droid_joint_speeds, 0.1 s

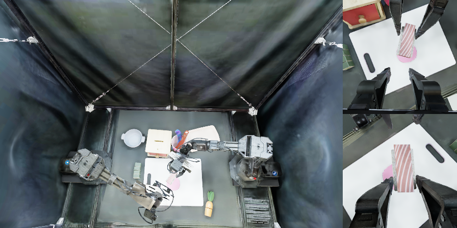R joints -13 11 20 55 53 -100, -46 -20 134, -59 40 -71, 57 82 -1, 36. L joints -27 16 -4 22 75 79, -122 35 161, 32 -19 -93, -38 -92 6, 35. Camera -213 6 1221, 45 0 -89, 2 -100 1

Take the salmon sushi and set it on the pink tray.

[-0.50, -0.73, 0.77, 0.02, 0.01, -0.08, 0.58, -0.40, 0.11, 0.26, 0.48, -0.36, -1.63, 0.45]
